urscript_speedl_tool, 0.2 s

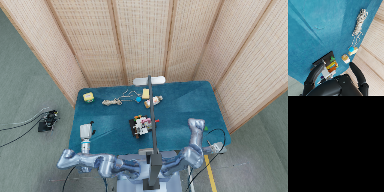R 556 1367 370, -16 89 42, 94 0 35, 39, tips -34 96 116, -52 125 135, -52 87 95, -55 85 65, -70 83 53. L -403 1200 491, 46 69 56, -12 -57 81, 51, tips 25 94 124, 45 132 140, 38 76 82, 48 74 63, 62 70 51. Camera 1406, -1 84 54, 100 1 0

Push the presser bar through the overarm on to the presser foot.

speedl(in_tool([-0.002, -0.001, 0.012, 0.01, -0.01, 0.00]), a=5) # right
rq_move(156) # right
set_thumb([0.000, 0.000, 0.000]) # right
set_index([0.000, 0.000, 0.000]) # right
set_middle([0.000, 0.000, 0.000]) # right
set_ring([0.000, 0.000, 0.000]) # right
set_little([0.000, 0.000, 0.000]) # right
speedl(in_tool([0.000, 0.000, 0.000, 0.00, 0.00, 0.00]), a=5) # left
rq_move(115) # left
set_thumb([0.000, 0.000, 0.000]) # left
set_index([0.000, 0.000, 0.000]) # left
set_middle([0.000, 0.000, 0.000]) # left
set_ring([0.000, 0.000, 0.000]) # left
set_little([0.000, 0.000, 0.000]) # left
